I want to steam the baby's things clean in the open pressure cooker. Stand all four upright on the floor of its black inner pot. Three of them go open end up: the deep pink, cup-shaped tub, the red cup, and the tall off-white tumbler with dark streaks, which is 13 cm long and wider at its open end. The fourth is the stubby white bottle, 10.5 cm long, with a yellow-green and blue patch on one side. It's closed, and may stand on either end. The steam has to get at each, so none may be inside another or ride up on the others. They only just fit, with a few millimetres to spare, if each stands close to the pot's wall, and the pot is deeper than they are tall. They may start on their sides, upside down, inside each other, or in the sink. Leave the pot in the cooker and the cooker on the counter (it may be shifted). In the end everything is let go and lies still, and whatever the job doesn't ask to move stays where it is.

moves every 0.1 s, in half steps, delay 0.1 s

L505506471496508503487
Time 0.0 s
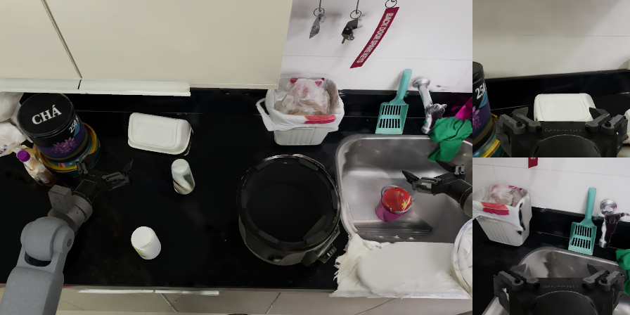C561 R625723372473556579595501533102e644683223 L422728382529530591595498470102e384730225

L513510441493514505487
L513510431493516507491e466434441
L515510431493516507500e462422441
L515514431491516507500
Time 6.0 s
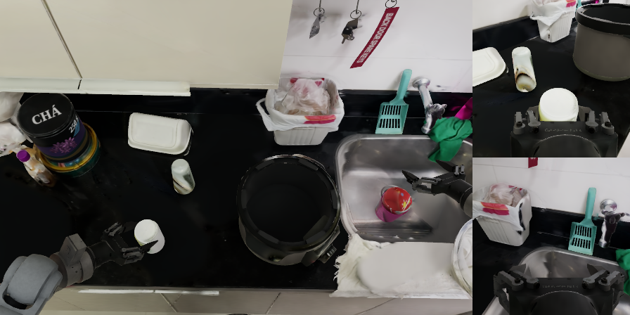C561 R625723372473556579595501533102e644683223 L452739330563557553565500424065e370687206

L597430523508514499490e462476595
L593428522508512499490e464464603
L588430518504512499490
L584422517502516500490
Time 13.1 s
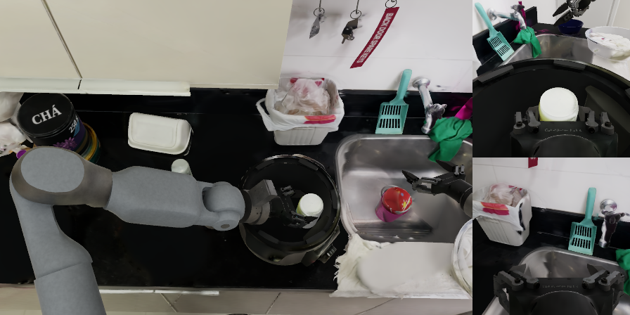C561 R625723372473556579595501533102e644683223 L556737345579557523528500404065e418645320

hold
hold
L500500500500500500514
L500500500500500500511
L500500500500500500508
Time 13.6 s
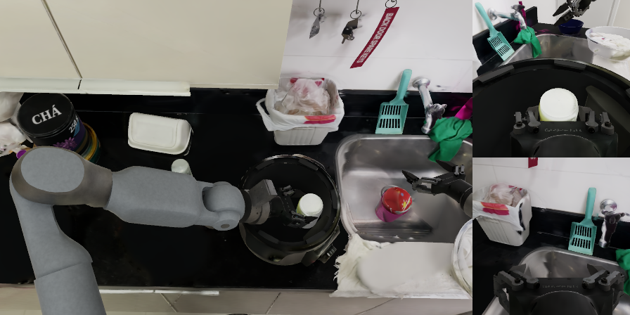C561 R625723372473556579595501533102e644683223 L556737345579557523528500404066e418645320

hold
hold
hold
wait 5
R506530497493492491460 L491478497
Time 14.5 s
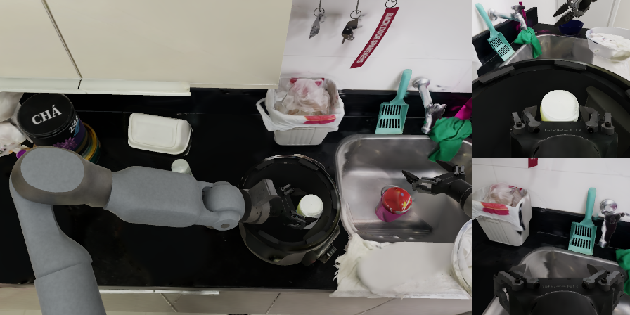C561 R625723372473556579595501533102e644682224 L556737346579557523528500404074e417645319

R513560492485482484460 L483454495
R515552494486486488460 L487456496
R519550493488490488460 L489454494
R515556492488486486468 L485440492
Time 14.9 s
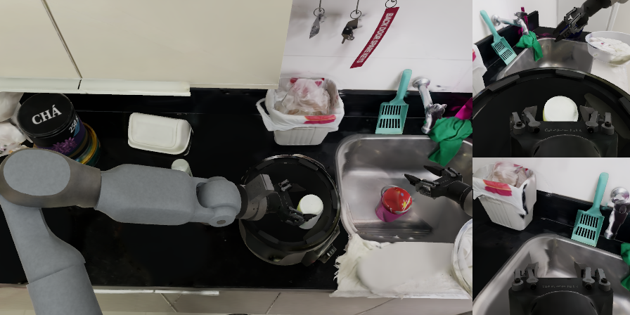C561 R626732371470563571591496542056e645676228 L554730345579557523528500404074e414641316

R515558492486486486481 L488432498
R517554493486486486493 L465458497
R515554492486486486500 L439476500
R517558491486486486500 L427482501
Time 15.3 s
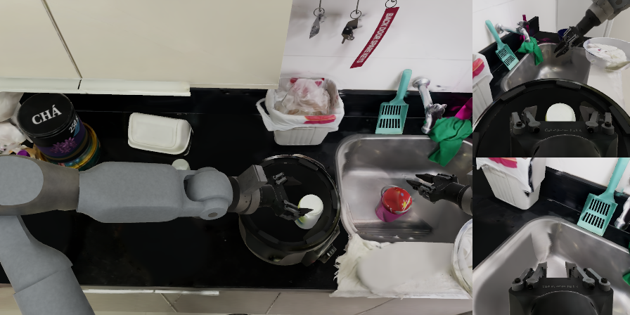C561 R628741370469571563586492551031e645669235 L550720345579557523528500404074e408637311

R511536494491492491500 L459490498
R513536494490492489500 L459494498
R513546492488488488500 L441492497
R517556489486486486500 L428490503
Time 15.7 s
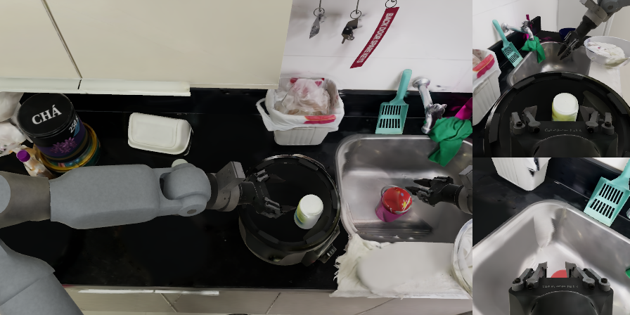C561 R630750369470579554580489559030e644663243 L537717346579557523528500404074e396637303

R513538494493490491500 L457494499
R513538494493490491500 L457494499
R515548492488488488500 L441490499
R515554490485486484500 L428490505
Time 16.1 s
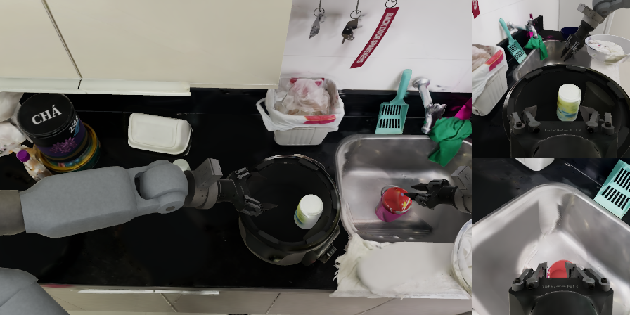C561 R632759367472584546573488567030e643659251 L525715346579557523528500404074e387639295

R511534492490490489500 L456494501
R511536492491490491500 L457494499
R515546494488488488500 L441490497
R515556492486486486500 L428488505
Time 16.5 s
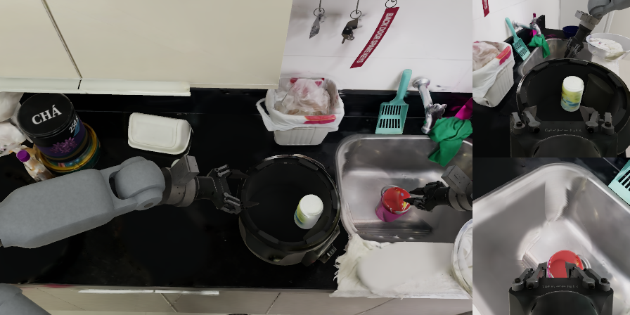C561 R634767366475589537566487574030e640656260 L514713346579557522528500404074e378642286

R511534494493490491500 L458492505
R513536492492492489500 L457492507
R515546492488488488500 L438492504
R513554492486484486500 L427488510
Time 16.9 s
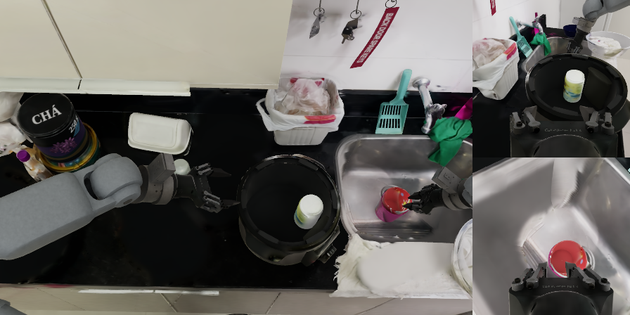C561 R636774365479593531560487579030e638656267 L505712346579557522527500404074e372647277

R513534494490490489500 L457492507
R507514495 L457490507
R504502499 L438490504
L431488511
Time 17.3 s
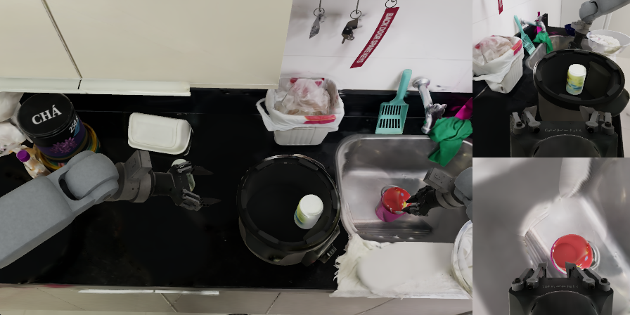C561 R637781364483596523554489584030e635657275 L491710347579557522527500404074e367654268

L455492509
L464492506e492510477
L464494504e492510477
L465494508
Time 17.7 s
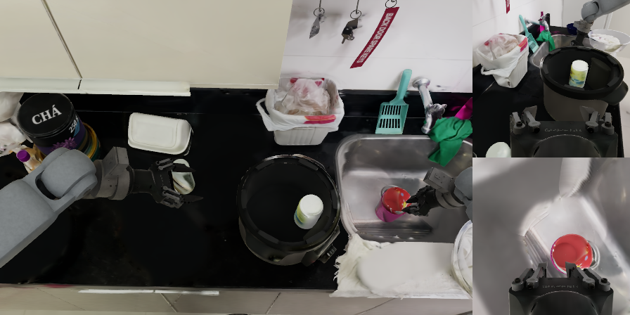C561 R637781364483596523554489584030e635657275 L482708348579557522527500404074e364659261

L470494505
L476496504
L481496505
L483498505
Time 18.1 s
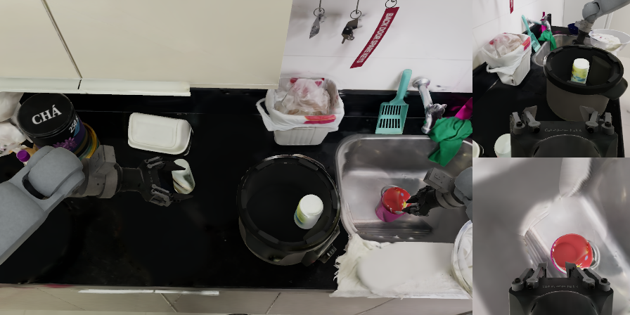C561 R637781364484596523554489584030e635657275 L477707348579557522528500404074e363662258

L485498504
L484498503
L484496503
L490498504
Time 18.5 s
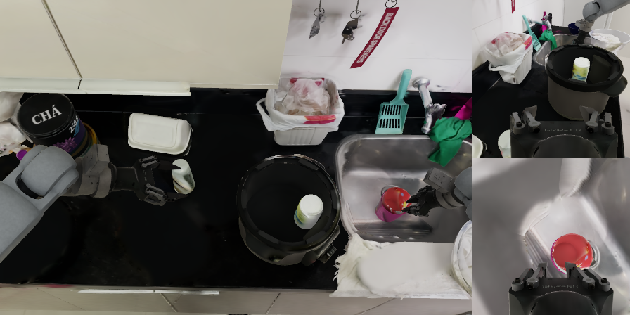C561 R637781364484596523554489584030e635657275 L473707348579557522528500404074e362664256

L496500503
hold
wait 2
R490526504
R483546507
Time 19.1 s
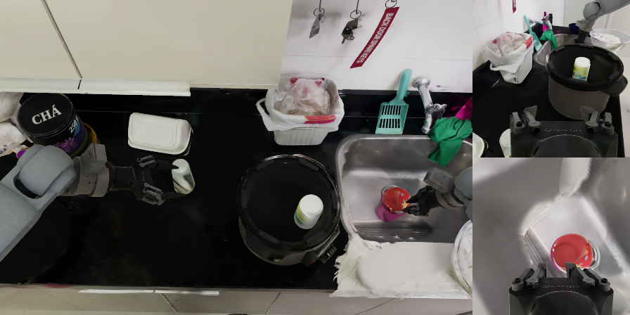C561 R637782364484596523554489584030e634657276 L473707349579557523528500404074e362665256

R479538505
R487528510
R490528514
R491528509
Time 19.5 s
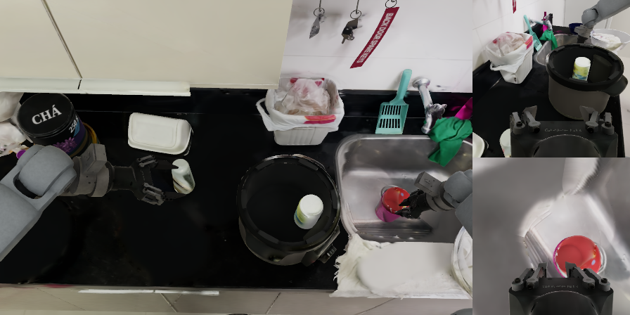C561 R635789365484596522553489584030e633660279 L473707349579557523528500404074e362665256

R495514507
R495510509
R494510511
R493514509
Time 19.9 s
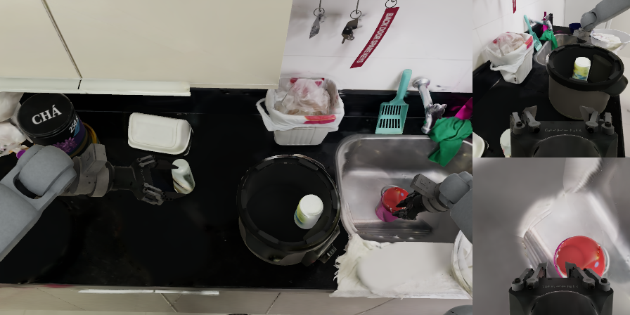C561 R634794365484596522553489584030e632663282 L473707349579557523528500404074e362665256

R495512509
R495512509
R495510509
R495506509
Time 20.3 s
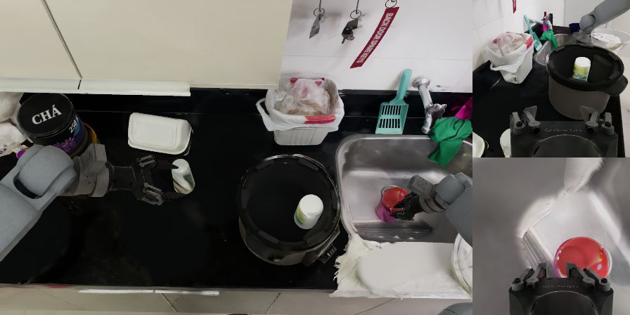C561 R634797366484596522553490584030e631665284 L473707349579557523528500404074e362665256

R497502507502502500470
R495498507502502500470
R492498503502500502480
R495498505
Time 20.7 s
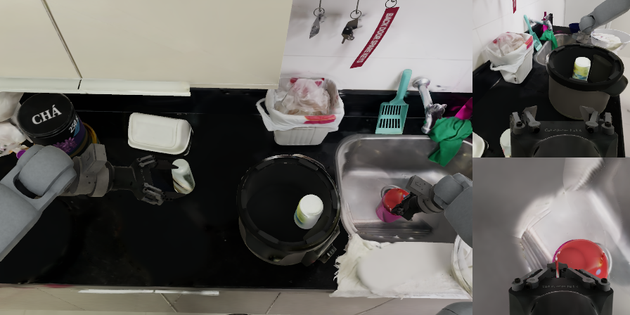C561 R634798367485596523554489584005e631665284 L473707349579557523528500404074e362665256

R497496505
R497496505
R498498502
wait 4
R498486500
R500474500
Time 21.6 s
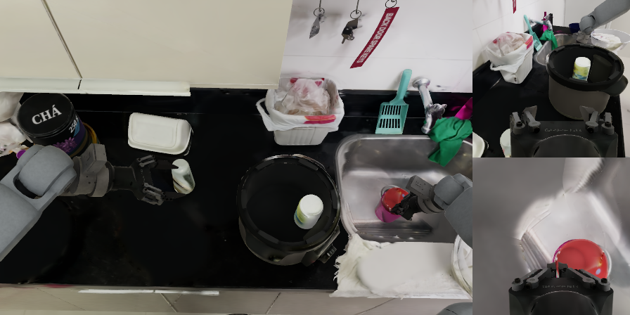C561 R633797367484596524554488584005e631665284 L473707349579557523528500404074e362665256

R502470500
R503472495
R503484495
R503498495
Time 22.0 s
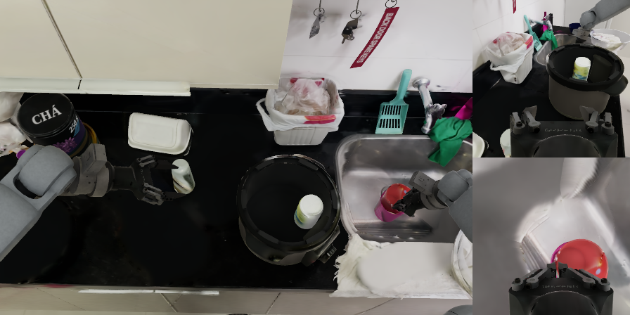C561 R633791368483596524554488583005e632662282 L473707349579557523528500404074e362665256

R503504493
R503504493
R503504493
R505504493
R503504495
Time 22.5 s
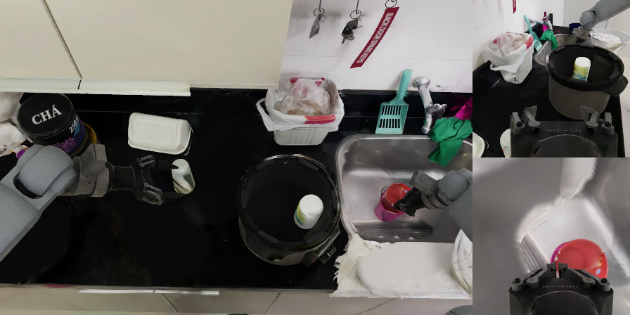C561 R633791368484596524554488583005e632662281 L473707349579557523528500404074e362665256

hold
hold
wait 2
R500470500
R500442500
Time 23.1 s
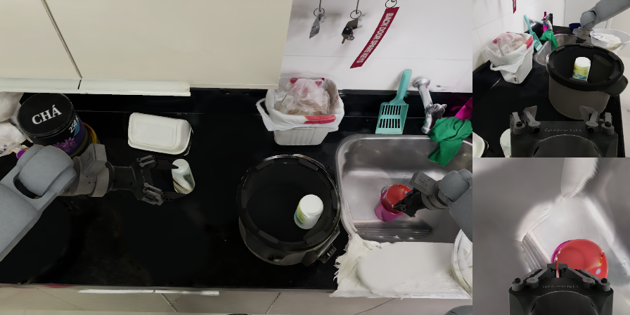C561 R633790367484596523554489584005e632661281 L473707349579557523528500404074e362665256

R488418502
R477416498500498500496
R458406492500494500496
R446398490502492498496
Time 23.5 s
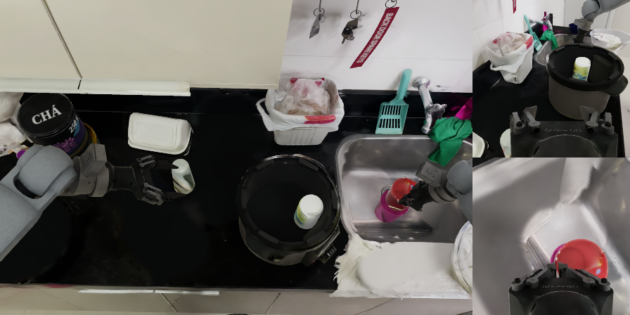C561 R631775366485596522553489584002e634653275 L473707349579557523528500404074e362665256

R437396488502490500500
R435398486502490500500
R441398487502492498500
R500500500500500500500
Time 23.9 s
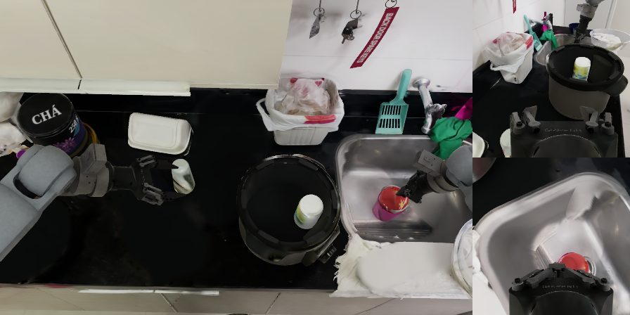C561 R620754363485597522548488587000e635645267 L473707349579557523528500404074e362665256

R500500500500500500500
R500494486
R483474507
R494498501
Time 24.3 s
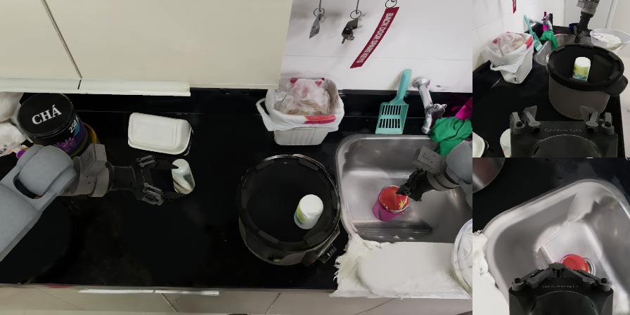C561 R620752363486597521548488587000e635643265 L473707349579557523528500404074e362665256

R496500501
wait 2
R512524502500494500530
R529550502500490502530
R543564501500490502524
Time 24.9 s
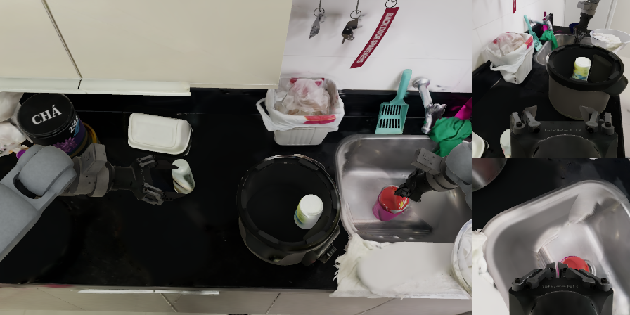C561 R620755363484596521545488589014e635644266 L473707349579557523528500404074e362665256

R543564503500490500508
R543562503500490500500
R537556504500490500500
R529536504
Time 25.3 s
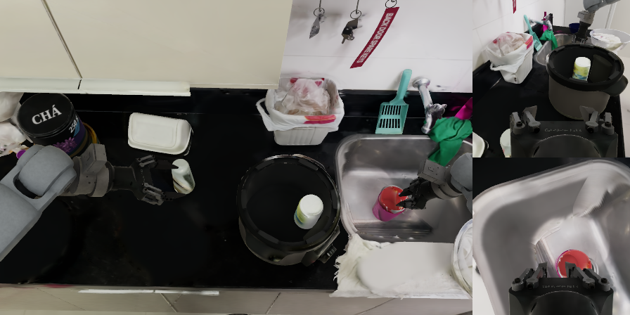C561 R628768363481596520537489592030e634650271 L473707349579557523528500404074e362665256

R521528505500496500500
R520526509502494502500
R521528505
R517522503500498500500
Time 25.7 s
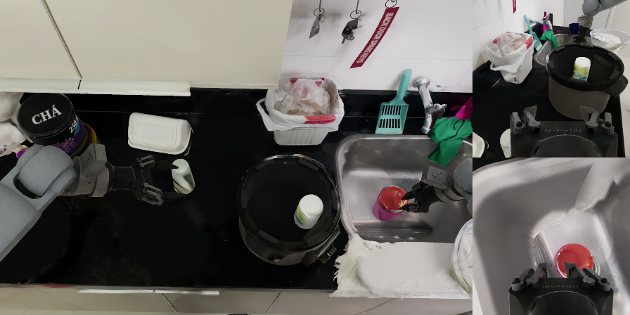C561 R631774363480596519534489593030e634653275 L473707349579557523528500404074e362665256

R511516504
R509514505500496500500
R507512505
R507510505
